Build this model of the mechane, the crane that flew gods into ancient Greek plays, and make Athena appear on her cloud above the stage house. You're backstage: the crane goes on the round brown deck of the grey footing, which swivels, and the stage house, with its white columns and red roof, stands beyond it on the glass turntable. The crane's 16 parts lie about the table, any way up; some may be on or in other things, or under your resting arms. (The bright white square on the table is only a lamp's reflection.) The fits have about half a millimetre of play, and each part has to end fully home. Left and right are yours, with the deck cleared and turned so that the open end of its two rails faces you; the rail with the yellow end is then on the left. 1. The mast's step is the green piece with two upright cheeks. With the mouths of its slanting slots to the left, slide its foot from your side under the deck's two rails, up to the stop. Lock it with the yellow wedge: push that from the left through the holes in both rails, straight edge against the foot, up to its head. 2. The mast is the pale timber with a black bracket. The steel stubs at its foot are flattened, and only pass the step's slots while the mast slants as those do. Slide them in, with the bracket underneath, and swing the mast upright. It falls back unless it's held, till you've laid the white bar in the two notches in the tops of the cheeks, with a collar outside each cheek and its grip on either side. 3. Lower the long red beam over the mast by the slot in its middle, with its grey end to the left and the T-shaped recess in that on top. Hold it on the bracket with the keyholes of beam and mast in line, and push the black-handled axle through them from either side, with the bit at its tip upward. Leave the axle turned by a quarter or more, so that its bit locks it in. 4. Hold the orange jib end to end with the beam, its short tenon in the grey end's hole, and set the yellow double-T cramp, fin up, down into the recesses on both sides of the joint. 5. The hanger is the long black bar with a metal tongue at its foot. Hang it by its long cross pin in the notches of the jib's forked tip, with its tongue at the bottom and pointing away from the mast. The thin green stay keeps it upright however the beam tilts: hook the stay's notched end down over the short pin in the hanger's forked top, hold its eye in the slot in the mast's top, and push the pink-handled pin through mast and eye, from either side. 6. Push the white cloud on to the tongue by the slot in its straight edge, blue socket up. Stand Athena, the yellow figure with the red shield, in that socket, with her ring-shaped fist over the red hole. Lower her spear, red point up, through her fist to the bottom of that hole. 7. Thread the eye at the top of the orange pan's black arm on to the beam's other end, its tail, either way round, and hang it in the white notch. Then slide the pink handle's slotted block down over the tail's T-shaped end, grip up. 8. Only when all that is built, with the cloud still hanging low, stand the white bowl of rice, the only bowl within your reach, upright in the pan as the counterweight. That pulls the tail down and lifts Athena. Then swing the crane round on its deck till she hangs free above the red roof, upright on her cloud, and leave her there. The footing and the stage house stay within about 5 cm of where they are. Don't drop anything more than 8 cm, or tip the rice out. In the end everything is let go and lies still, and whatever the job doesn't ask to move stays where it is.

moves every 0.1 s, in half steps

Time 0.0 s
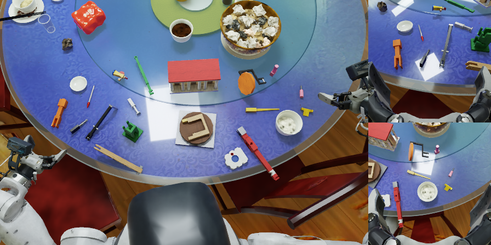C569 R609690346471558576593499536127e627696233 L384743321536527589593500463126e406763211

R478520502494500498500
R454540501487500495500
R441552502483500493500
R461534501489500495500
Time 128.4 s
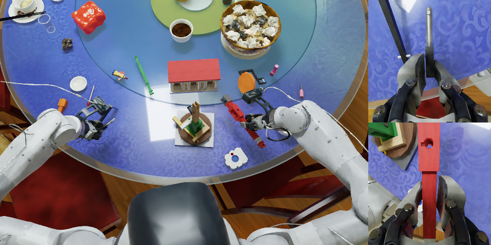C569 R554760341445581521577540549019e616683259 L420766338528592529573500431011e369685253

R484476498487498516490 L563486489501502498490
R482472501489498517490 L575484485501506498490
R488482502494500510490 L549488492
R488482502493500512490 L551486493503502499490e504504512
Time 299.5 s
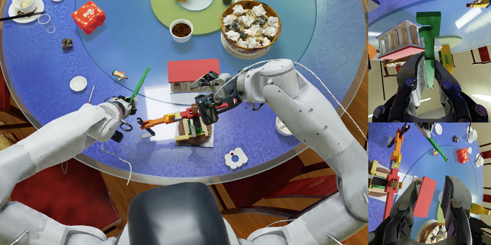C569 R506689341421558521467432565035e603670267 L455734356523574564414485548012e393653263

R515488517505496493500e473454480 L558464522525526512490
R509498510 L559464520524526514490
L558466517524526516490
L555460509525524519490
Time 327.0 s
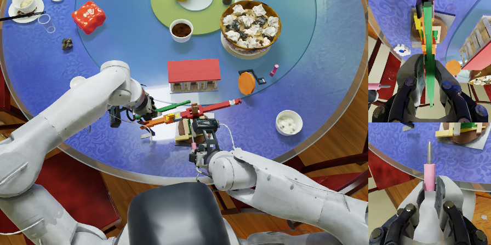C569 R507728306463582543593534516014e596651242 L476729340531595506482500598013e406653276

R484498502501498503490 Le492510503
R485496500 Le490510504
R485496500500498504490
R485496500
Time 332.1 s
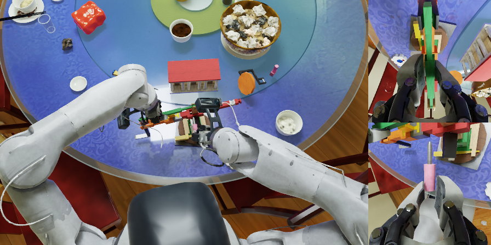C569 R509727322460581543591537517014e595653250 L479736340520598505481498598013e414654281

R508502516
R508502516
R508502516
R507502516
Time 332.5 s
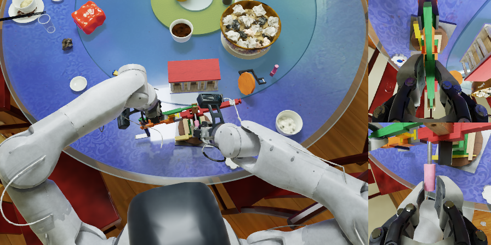C569 R510728325459581543591537517014e595653251 L479736340520598505481498598013e414654281

R505502513
R505502513497500501490
R506502511
R505500509
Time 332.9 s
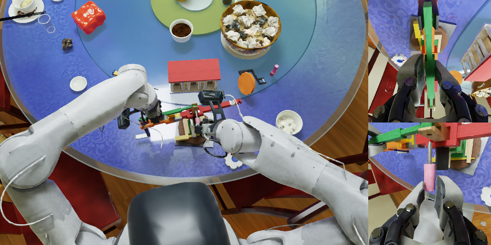C569 R511728327459581542591538517014e595653252 L479736340520598505481498598013e414654281

hold
hold
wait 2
R499502502501498498490 L502502501
R498502504 L504502500
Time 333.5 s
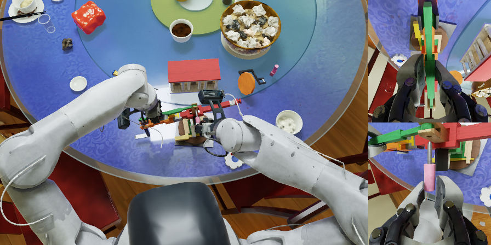C569 R511728328459581542591537517014e595653253 L479736340520598505481498598013e414654281

hold
hold
hold
hold
R497500501499500497490
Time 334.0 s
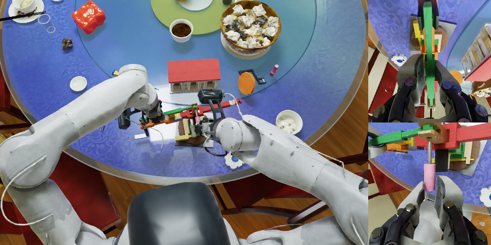C569 R511728328460581542591537517014e594653253 L480736340520598505481498598013e414654281

hold
R498498504
R500500506
R499500508
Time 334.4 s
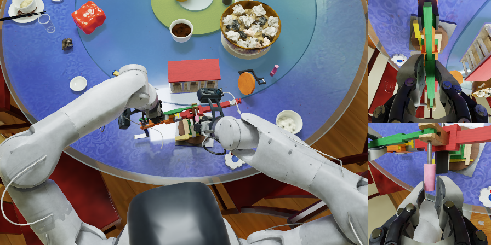C569 R511728329460582541592536517014e593653254 L480736340520598505481498598013e414654281

R499500508
R497500512
R497500514
R498500510
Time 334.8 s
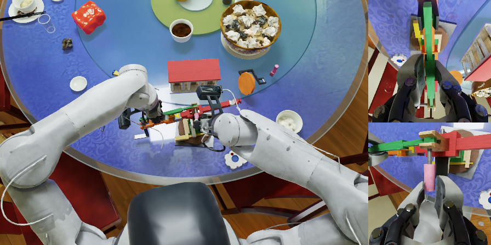C569 R510728332460582541592536517014e592653255 L480736340520598505481498598013e414654281

R499500508
R498500510
R498500510
R498500510
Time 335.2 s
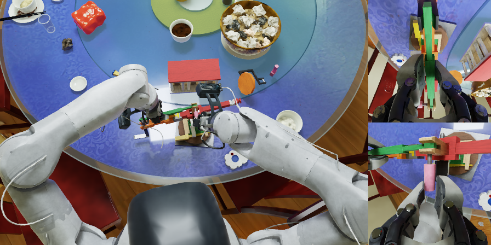C569 R510728333460582541592536517014e591653256 L480736340520598505481498598013e414654281

R497500512
R498500510
R498500510
R497500512
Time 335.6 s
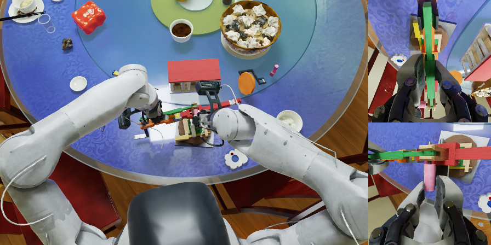C569 R509728335460582541592536517014e590653258 L480736340520598505481498598013e414654281

R498500510
R500500504
hold
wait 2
R499500502500500500516 L500500500500500500516
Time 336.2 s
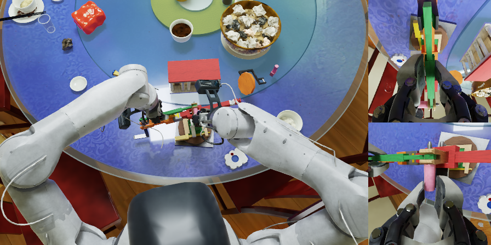C569 R509728336460582541592536517015e590653258 L480736340520598505481498598013e414654281

R499500502500500500516 L500500500500500500516
R500500500500500500513 L499500502500500500513
hold
L498498504
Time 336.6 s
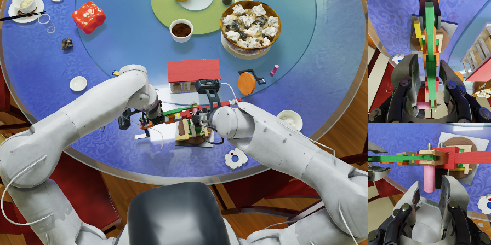C569 R509728336460582541592536517027e590653258 L480736339520598505482499598027e414654281

L498498504
L498498504
L498498504
L498498504
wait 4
R507482492 L496478498
R518466483 L491458496
R522456483 L492448499
R521456480 L494448500
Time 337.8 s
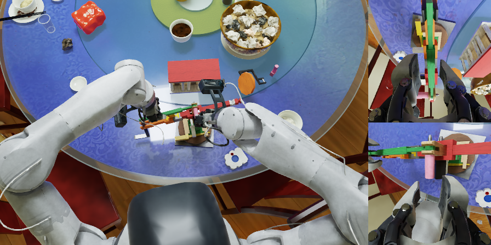C569 R512721333460582541592536517027e593652253 L478729339519598505481499598027e413652279

R517490464504490495500 L498468499
R512524449506478492500 L500486500
R509538445503478493500
R510536448503478493500
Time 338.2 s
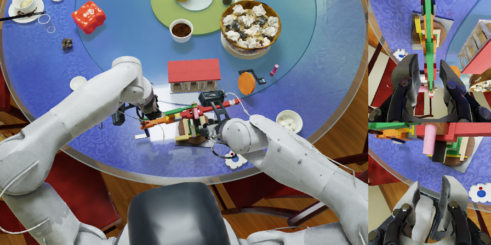C569 R515725324459583538590530531027e597653248 L477726339519598506481498598027e413651277

R511538442504474491500
R509536447503478493500
R512538451503476493540
R514544450506470492540 Le493508506
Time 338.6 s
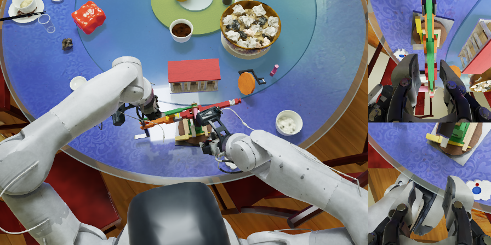C569 R517733313457584534584523549049e602656244 L477726339519598505481498598027e413651277

R511532463502480494540 Le493508506
R514534467502478496534
R520542467505468493522
R523552464500466494510
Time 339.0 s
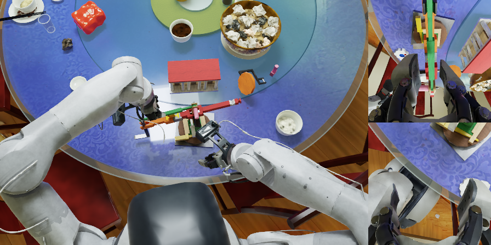C569 R520740306455585527573517567090e607660243 L478726339520598505481499598027e412652278

R523550470500466494500
R525550476500466494500
R526548478502464496500
R528546485502466496500
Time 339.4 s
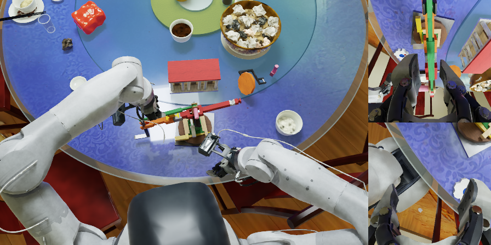C569 R525750301453586517552512585091e611665244 L478726339520598505481499598027e412652278

R528546490501466498500
R529542497501466498500e522536520
R530542500501466498500
R530540501500466500500
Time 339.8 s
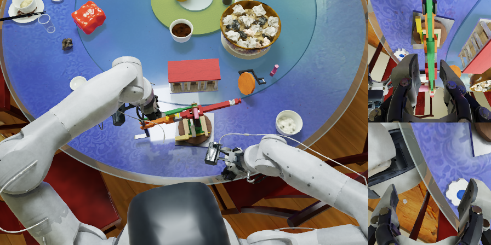C569 R531759300451587505527509596091e614671248 L478726339520598505481499598027e412652278

R531540504500466500500
R536538513502466501500
R538536518502466501500
R541532527504468502500
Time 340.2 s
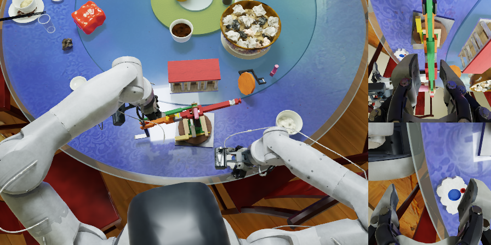C569 R539766302452587494499507600091e616678253 L478726339520598505481499598027e412652278

R544528535504466502500
R547526543503466503500
R548526548503468503500
R526516530501484503500
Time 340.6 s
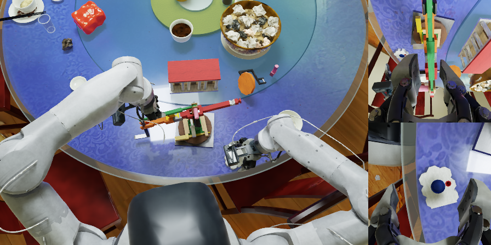C569 R546770309452586485476503597091e615681260 L478726339520598505481499598027e412652278

R540516525501480498500e437432543
R544518529503476499500
R542520530502480496500
R521514517499490497500e474490526
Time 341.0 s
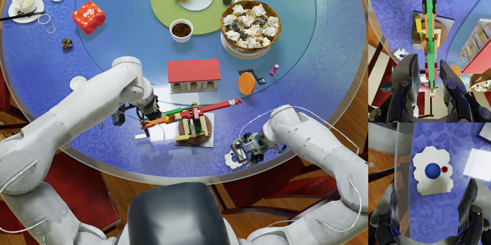C569 R553773314455587480462502592091e607675266 L478726339520598505481499598027e412652278

R515508515500492500500e476490521
R520510515502490501500
R520510515503490499500
R512508513502492501500e475490520
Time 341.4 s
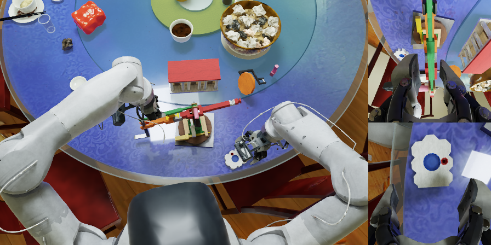C569 R556775317456587477455500589091e604674270 L478726339520598505481499598027e412652278

R508506512500494500500e465480522
R518508509499494497500
R514506508500494500500
R511506509502494501500e468486519
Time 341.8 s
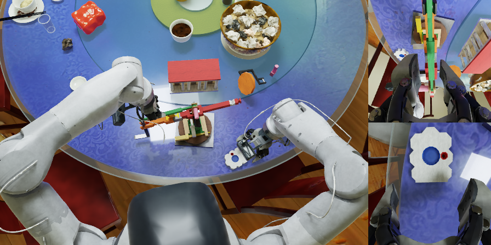C569 R558776318456586475451500587091e600673273 L478726339520598505481499598027e412652278

R507506509e459478522
R511504505 Le496508505
R506502502 Le496508505
hold
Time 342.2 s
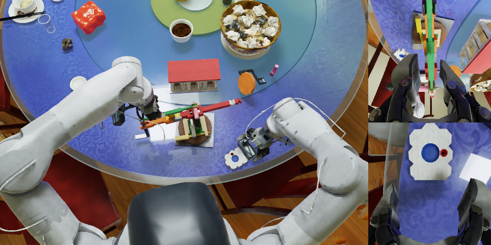C569 R559776319457587475450500586091e596670275 L477726339520598505481498598027e411653278

hold
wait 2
R494514498
R489526495
R485528489e473498519
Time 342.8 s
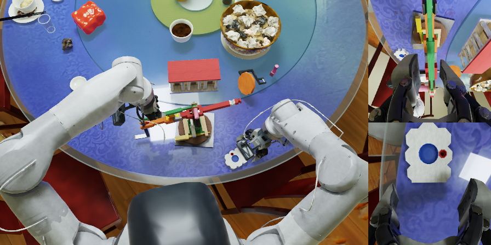C569 R558779319457587476450499587091e595671276 L478726339520598505481499598027e411653278

R489518491498498499500e466490519
R497516490
R496516494
R494516493
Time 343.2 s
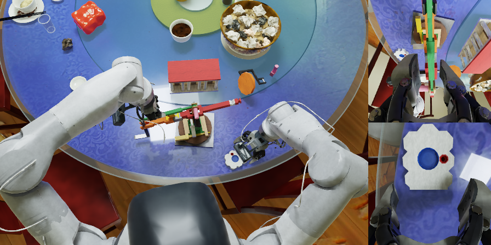C569 R556782318458587475450500586091e591671279 L478726339520598505481499598027e411653278

R492514493e481496509
R492512493e478494511
R497514492
R496512494
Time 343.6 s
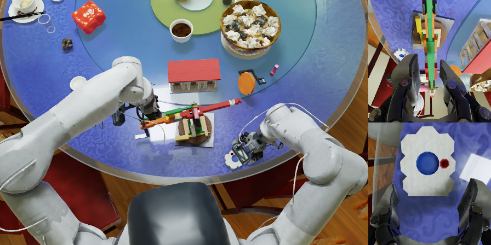C569 R555785317457587475450500586091e588670281 L478726339520598505481499598027e411653278

R496506494500500500460
R497502497500500500460
R499500497500500500460
R498500499500500500460
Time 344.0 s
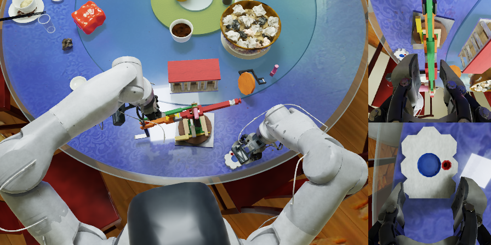C569 R555785317458587475450500586071e588671281 L478726339520598505481499598027e411653278

R498500499500500500460
R498500499500498500460
hold
hold
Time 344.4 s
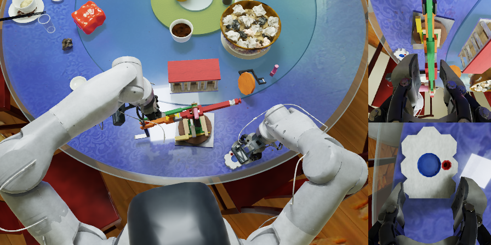C569 R555785317458587475449500586071e588670280 L478726339520598505481499598027e410653278

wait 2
R500476500 L466474493496498498500
R500454500 L431448485494496498500
R501444503 L450452490489484491500
R502444501 L489470491482476486500
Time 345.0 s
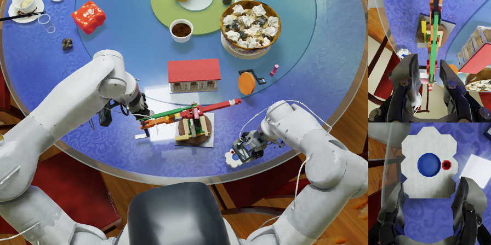C569 R555777317458587475449500586071e587666277 L470718336524597499474507596027e405653274

R483442504508504501490e478454469 L502482496480478490500
R464442509516508504490e474446459 L501486498484480491500
R461442506518508503490 L503490499486482492500
R461442506518510503490 L502488496484484491500e510492497
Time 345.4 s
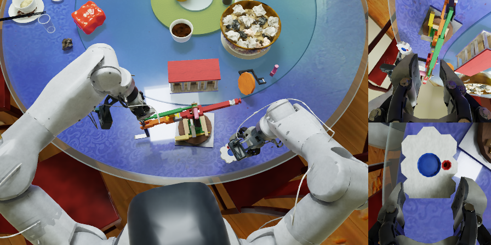C569 R548765319454588486454490588071e584657269 L471715334532594491463522590027e405653275

R456438506517510505490 L501488498484482491500e510490496
R456438506517508505490 L498488499486482492500
R456440506518508503490 L501488498484482491540
R456440506520508504490 L501488498484482491540
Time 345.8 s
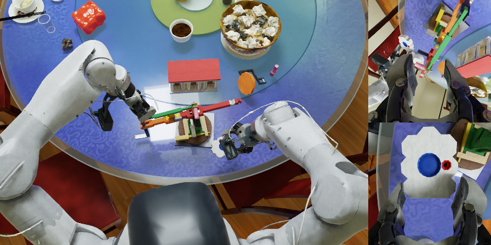C569 R539753321451587501461477589071e581649259 L472712333540590484454535581050e406652275

R457440504519508506490 L501490498486482492540
R457442504517508505490 L502490496484482491528e502494494
R456442506518508503490 L502492496484482491516e504494495
R456440506518508503490 L498492499486482492506
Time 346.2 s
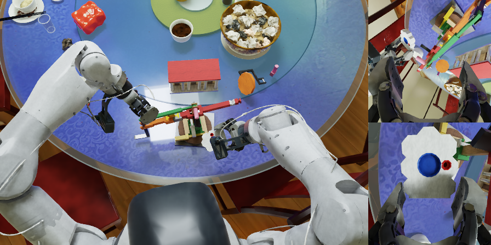C569 R530741323448584516468464588071e577644249 L473710332548585479447547570087e406653275

R456440506517508505490 L501492498484482491500
R456442506519508506490 L501496498484482491500
R459442505518508503490 L502498496484484491500
R457442504518508503490 L502496494485484489500
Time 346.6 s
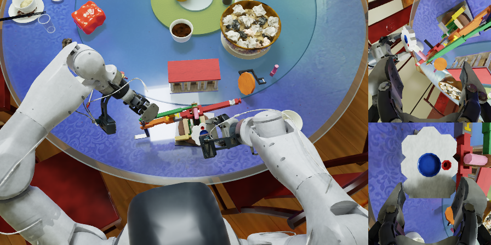C569 R521729325447579530476452584071e573640239 L473709331557579476442558557087e403654274

R456440506520508504490e488492454 L502498494484482491500
R457442504518508503490e491494458 L502498496484482491500
R447450502516506504490 L502498494484482491500
R440458504514504503490 L502498494482482491500
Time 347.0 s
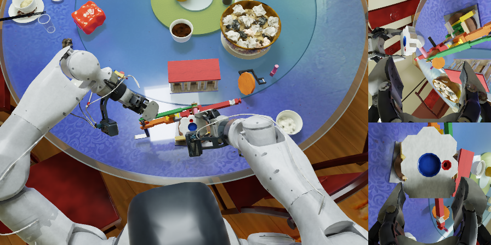C569 R511718326446573543483441579071e568639232 L474708330565572475440568542087e400655273

R445466501510504502490 L502498494484484491500
R445480501506502500490 L503498497483480489500
R439492501 L505498493477476486500
R461500499 L503500493476474486500
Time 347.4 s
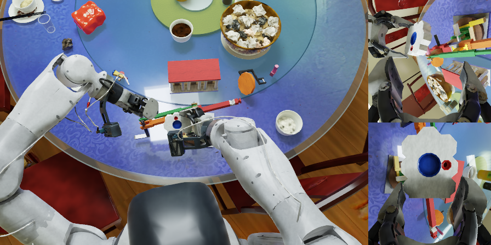C569 R500715327446571546484438577071e561638230 L475707329575562477442579522087e396657272

R487502499 L505500493476474486500
L504500491476474486500
L504500491477476488500
L504502491477476488500
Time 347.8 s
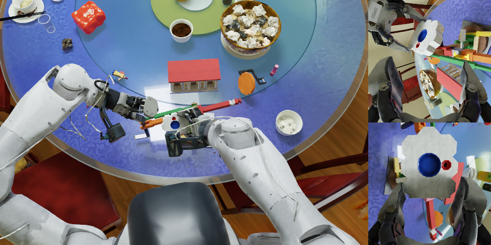C569 R499715327446571546484438577071e561638230 L477706327585550482449586496087e390660268

L506500492477474486500
L504502491476474486500
L505502489476476486500
L506504492476476486500
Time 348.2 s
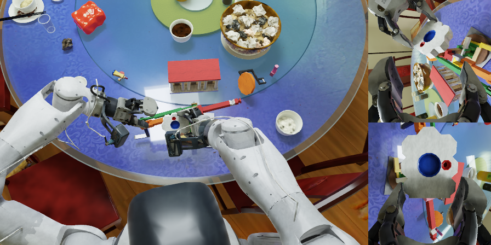C569 R499715327446571546484438577071e561638230 L478706326592538491461588472087e384663263

L506504492476476486500
L504508491477476486500e463534474
L505508489477476486500e464538472
L507508488476476486500
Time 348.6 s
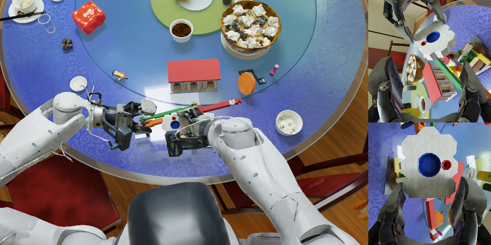C569 R499715327446571546484438577071e561638230 L479707325596528503477584451087e377669258

L507512488476476486500
L506516490476476486500
L506516490476476486500
L504510491486486492500
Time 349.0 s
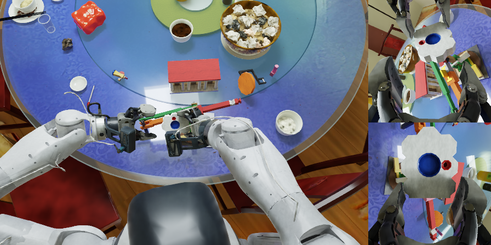C569 R499715327446571546484438577071e561638230 L480710323597520516495576436087e373674253

L504508491488488493500
L503508497484482491500
L502512494486484492500
L503510493486486492500
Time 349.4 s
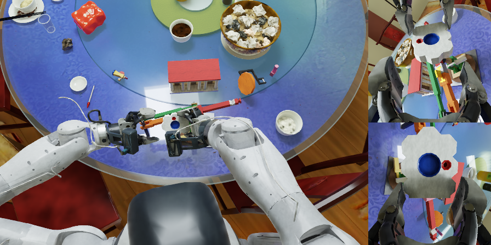C569 R499715327446571546484438577071e561638230 L481712322596516525507569428087e371678250

L505510493482484491500
L505510493485484489500e487528484
L502506494492492494500e491522490
hold
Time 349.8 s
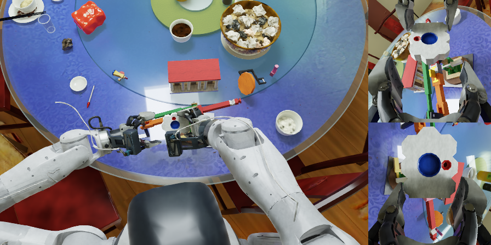C569 R499715327446571546484438577071e561638230 L482713321594514531516562424087e369681248

hold
hold
hold
L515504506
L529506510
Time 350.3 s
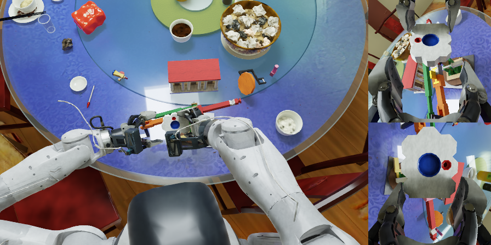C569 R499715327446571546484438577071e561638230 L483713322594513532517562424087e370680250

L531508508499500502500
L519504506
L515504506
L514502508
